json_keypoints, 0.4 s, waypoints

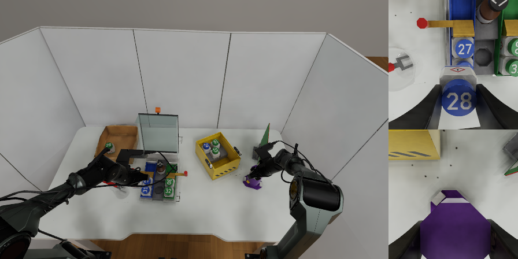R 359 -339 101, 30 16 -94, 45 -89 -1, 57. L 271 182 184, 32 -10 -94, -8 -99 8, 33. Camera -103 -45 923, 65 -1 -76, 1 -100 2
{"right": {"points": [322.8, -358.2, 213.8, 341.1, -304.9, 101.1, 375.9, -373.5, 100.5]}, "left": {"points": [232.1, 193.4, 297.4, 269.0, 155.4, 186.5, 272.9, 207.7, 182.4]}}

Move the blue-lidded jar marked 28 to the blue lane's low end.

{"right": {"points": [322.6, -357.6, 213.8, 350.6, -322.6, 101.0, 366.6, -354.8, 100.7]}, "left": {"points": [188.3, 182.4, 271.1, 227.0, 156.7, 160.0, 228.6, 176.5, 157.8]}}
